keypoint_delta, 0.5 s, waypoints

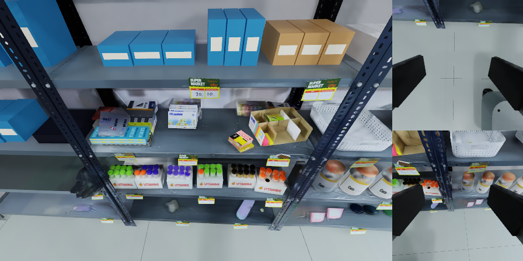R 627 526 274, 8 61 79, 100 -1 -10, 88. L -398 957 171, 1 90 43, 100 1 -4, 88. Base. Camera 679, -2 67 75, 100 2 0

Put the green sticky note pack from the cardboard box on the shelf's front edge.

R500500500500500500500500500 L500500500500500500500500500 B520513520
